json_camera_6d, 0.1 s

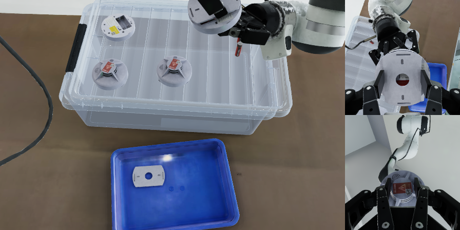R 83 -176 629, -76 21 -61, 58 64 -50, 45. L 77 -203 581, 49 34 81, 19 86 -47, 60. Camera 910, -1 -50 -87
{"right": {"position": [0.083, -0.176, 0.629], "rotation": [-0.284, 0.742, 0.607, 0.585, 0.636, -0.504], "gripper": 0.045}, "left": {"position": [0.077, -0.203, 0.581], "rotation": [0.852, -0.386, -0.352, 0.194, 0.859, -0.474], "gripper": 0.060}}

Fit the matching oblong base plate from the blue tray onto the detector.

{"right": {"position": [0.083, -0.175, 0.630], "rotation": [-0.285, 0.741, 0.608, 0.585, 0.637, -0.503], "gripper": 0.005}, "left": {"position": [0.079, -0.200, 0.586], "rotation": [0.853, -0.388, -0.351, 0.191, 0.856, -0.481], "gripper": 0.020}}
